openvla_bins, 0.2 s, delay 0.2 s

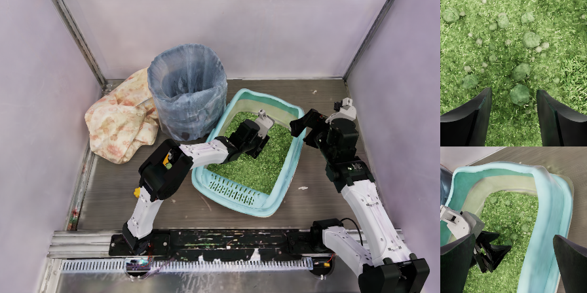R 276 -63 867, -10 -63 77, 90 28 35, 87. L 142 -8 1062, 56 -19 81, 70 63 -34, 48. Camera 978, 0 -49 -87

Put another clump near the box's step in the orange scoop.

128 128 128 128 128 128 255 128 128 128 128 128 128 142
